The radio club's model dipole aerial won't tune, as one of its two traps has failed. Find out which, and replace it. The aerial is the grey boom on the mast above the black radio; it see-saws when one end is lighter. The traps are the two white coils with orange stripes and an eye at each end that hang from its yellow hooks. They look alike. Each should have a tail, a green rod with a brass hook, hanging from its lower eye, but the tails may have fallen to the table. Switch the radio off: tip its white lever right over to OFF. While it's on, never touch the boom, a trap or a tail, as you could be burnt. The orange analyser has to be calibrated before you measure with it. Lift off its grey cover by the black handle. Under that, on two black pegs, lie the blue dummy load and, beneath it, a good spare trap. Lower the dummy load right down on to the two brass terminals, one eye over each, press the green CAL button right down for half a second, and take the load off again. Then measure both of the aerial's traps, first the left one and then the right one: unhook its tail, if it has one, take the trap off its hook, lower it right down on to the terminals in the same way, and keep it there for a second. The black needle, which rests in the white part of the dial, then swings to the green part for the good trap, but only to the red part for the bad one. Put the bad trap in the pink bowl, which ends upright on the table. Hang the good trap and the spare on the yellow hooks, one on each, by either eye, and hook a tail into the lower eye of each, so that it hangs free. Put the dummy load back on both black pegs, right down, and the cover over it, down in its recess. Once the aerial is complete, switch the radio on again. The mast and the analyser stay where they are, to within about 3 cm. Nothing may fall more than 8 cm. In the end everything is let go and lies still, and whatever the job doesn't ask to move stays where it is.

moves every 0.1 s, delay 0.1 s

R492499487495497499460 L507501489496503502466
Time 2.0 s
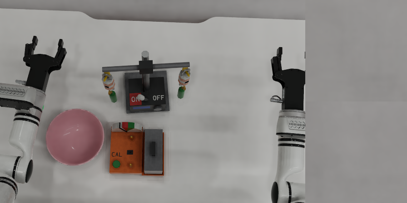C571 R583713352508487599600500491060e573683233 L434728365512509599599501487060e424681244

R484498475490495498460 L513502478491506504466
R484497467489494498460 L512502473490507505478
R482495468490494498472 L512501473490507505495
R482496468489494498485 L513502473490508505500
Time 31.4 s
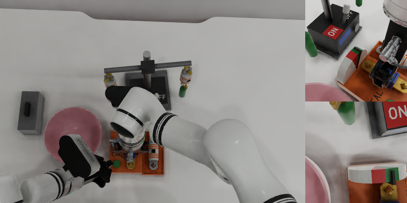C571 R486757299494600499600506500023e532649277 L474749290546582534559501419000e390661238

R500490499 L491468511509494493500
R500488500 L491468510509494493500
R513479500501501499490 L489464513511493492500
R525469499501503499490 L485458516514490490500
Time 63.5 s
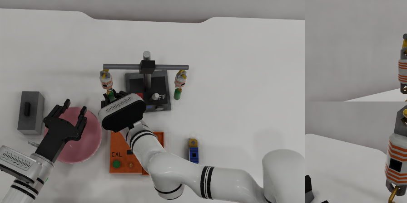C571 R472738333458559570586500551017e555670267 L456721320540518590591500459037e393666226

R503510501
R501507499
R500506498
R500507499
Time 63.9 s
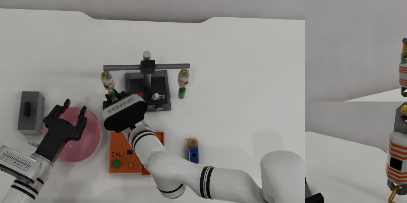C571 R473741333459558570586500551017e555670266 L456721320540518590591500459037e393666226

R501508499
R502508499
R501506498
R500503498
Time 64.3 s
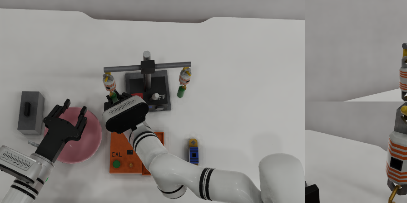C571 R474744333459559570586500551017e555671265 L456721320540518590591500459037e393666226

hold
hold
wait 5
R500500500500501500520
R500500500500501500520
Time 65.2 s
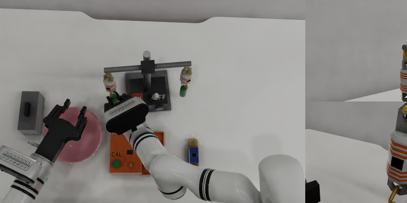C571 R474744333459559570586500551019e554672265 L456721320540518590591500459037e393666226

R500500500500500500516
hold
hold
hold
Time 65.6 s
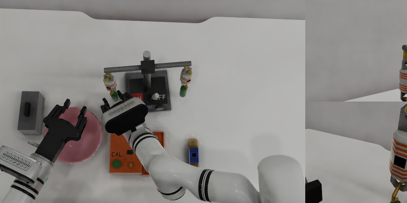C571 R473744333459559570586500551035e555672265 L456721320540518590591500459037e393666226

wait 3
R506492491
R512484482
R521483482502499502500
R528484488504498503500
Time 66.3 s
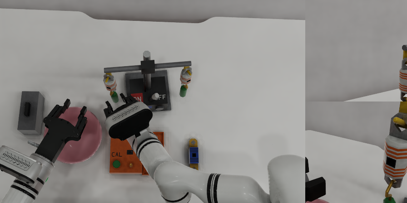C571 R478739328457557570586500552035e562672264 L456721320540518590591500459037e393666226

R524492494503499502500
R522493497504498503500e531506480 L515501497498505501500
R526491497505496504500e537507472 L530502494496509502500
R535493500505497504500 L536500493496510502500e499499502
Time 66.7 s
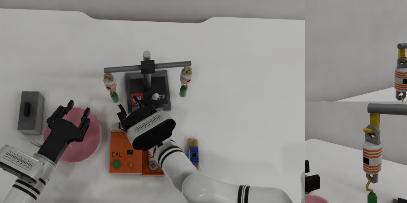C571 R488735326453550572584500555035e575673257 L462722318545521587588501453037e393666226

R524495500504498503500 L525500495497507501500e500500500
R524495499505499503506 L524500495497507502500
R528490498506498504506 L530502494496508503500
R537493498506499503500e525503456 L535500493495509502500
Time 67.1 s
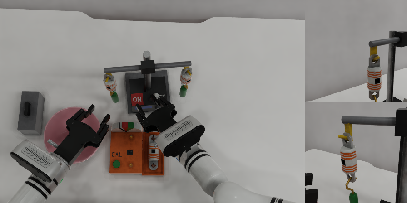C571 R500731325448541575582500557040e586674246 L473723315554527580583501444037e393666227

R523495499504499502500e514504467 L522499496497506501500
R525498497503501501500 L518500500496505502500
R530491498505501503500 L521503502494505504500
R535493497505501503500 L526501501493504502500
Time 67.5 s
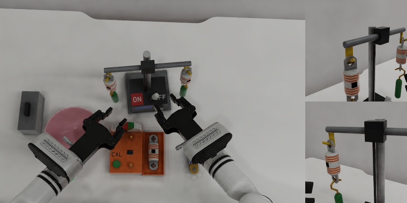C571 R510728324446533578582501557041e593673235 L482724314559535573577503436037e395668229

R535493497506502501500 L519504505492499501500
R534492496506502501500 L513506512492495501500
R524495498504502501500 L506505510495497502500
R524495500505502501500 L507505511495497503500
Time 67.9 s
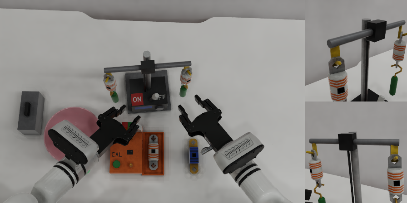C571 R524724323448526582584499554041e599668233 L488725317556543571579498439037e398669239

R528493500505502503500 L508508514494495505500
R532494502505502502500 L519507515495494504500
R528493503505502502500e504497493 L526509514495493503500
R524494504505502502500e501501492 L528510512495493502500
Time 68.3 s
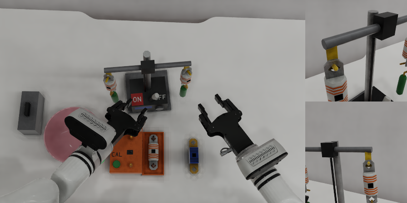C571 R535721323449517584586500551041e602665233 L494729323546553571584499446037e406670251

R524496506505503502500 L525509511496494502500e538515513
R521496507504503502500 L522508510497494502500e535513508
R517496507504502502500 L520508509497494502500
R514496506504501502500 L519507508497496502500
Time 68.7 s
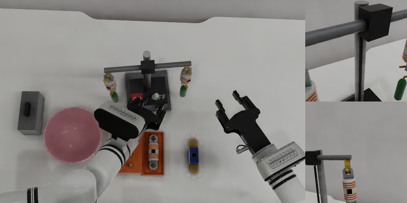C571 R545719325453511588588500547041e602666231 L503733326538558572589499454037e420675256

R513497506503501501500 L518506507498496501500
R512497506503501501500e497504497 L515506507498496502500
R511497506503501501500e496505497 L515505506498496502500
R512498505502502501500 L513504506499497501500
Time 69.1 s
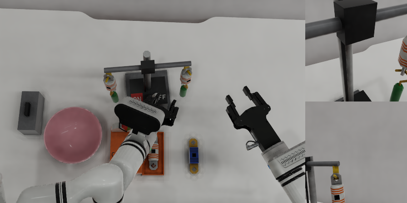C571 R550718327454506589589499546041e601667232 L510735329532561573592499460037e431676260

R511497505502502502500 L513505504498497501500e520493516
R505498504 L507504503e512490518
R503498504 L507501504500500502500
R504498504502500501500 L505503504500498502500
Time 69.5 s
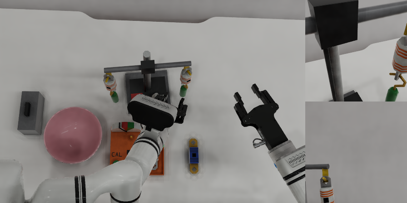C571 R554717329456504590590500544041e600668232 L514737330530563572593499463037e438674263

R506498504 L507503504
R502499502 L505501502e508491512
R501498502501500501500 L503501503499499501500e508489515
R503498503 L503501505
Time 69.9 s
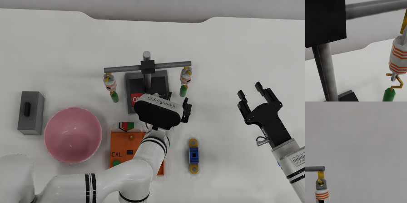C571 R556717330456502590590500544041e599668233 L516738330528564572593499465037e442673265

R504499503502501500500 L505501504500498501500
R504498503e496504498 L506502503
R501499502 L504501502e509492509
Le504492509
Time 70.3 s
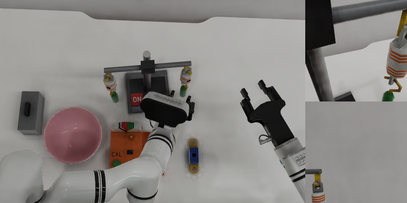C571 R558716331457500590590499543041e598669233 L519739331527564572594498467037e445671267

L499499502
L498500502
L498500502
hold
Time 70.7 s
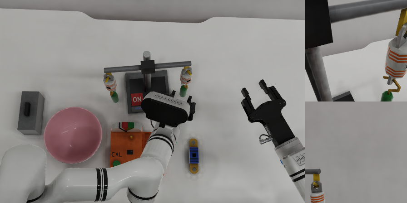C571 R558716331457500590590499543041e598669233 L518739332526564572594500466037e447670269

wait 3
L502508510
L506516519
L507516518
L507513514e520484512
L505506508
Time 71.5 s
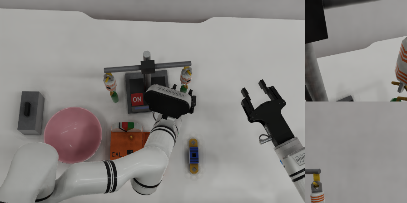C571 R558716331457500590590499543041e598669233 L520745338526564572595499467037e451668270

L503500504
L502500499499501500463
L501500499499500500463
L501500500500500500477
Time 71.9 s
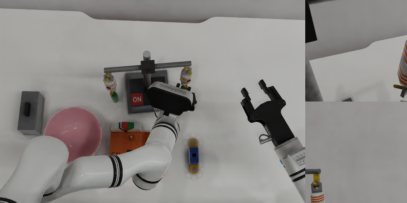C571 R558716331457500590590499543041e598669233 L520745340526564572594500466017e454665272

L502500499500500500484
L501500499500500500484
L501500499500500500484
hold
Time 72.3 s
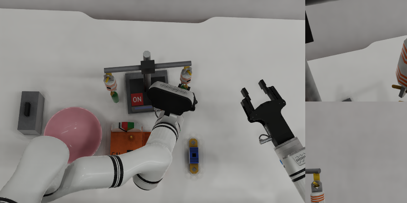C571 R558716331457500590590499543041e598669233 L521745339526564572594500466017e454665272

hold
L501495500
L503489500
L504485501
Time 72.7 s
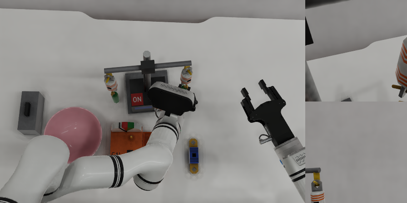C571 R558716331457500590590499543041e598669233 L521743339525564572594501466017e454664272

L504485502
L505488496
L506490490
L508492486
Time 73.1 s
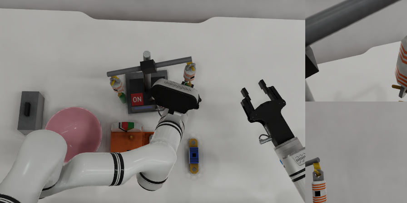C571 R558716331457500590590499543041e598669233 L523738338525564572594501467017e454662274

L508492486e505494504
L508493484e504494504
L508493484500502500490
R490499499 L492494481500507500490
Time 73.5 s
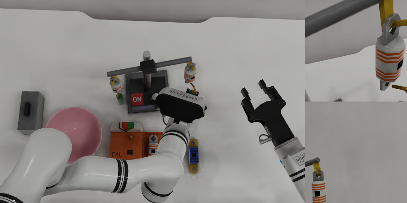C571 R558716331457500590590499543041e598669232 L526736331526564572594500466017e452661276

R480498498 L478494480500511500490
R477497498 L468496486500510500490
R480498499 L469494486500510500490
R481498499 L468494484499511500490e443499495
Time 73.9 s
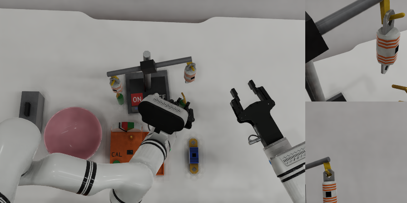C571 R549716330457500590590499543041e597670231 L517733324538564567587500451017e437659278

R482497499 L470494486499510500490e444502488
R484497499 L467493489499506499490
R484498499 L466490491500506499490
R485498499 L468490492500506500490
